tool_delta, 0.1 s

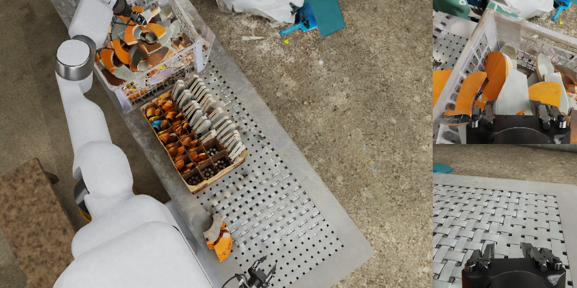R 215 1398 -86, 57 61 55, 70 -1 -72, 43. L -313 1199 866, 23 92 32, 81 1 -59, 56. Camera 1482, 0 96 27, 100 0 0

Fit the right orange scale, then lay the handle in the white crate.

R500500500500500500501 L499506505500498500459
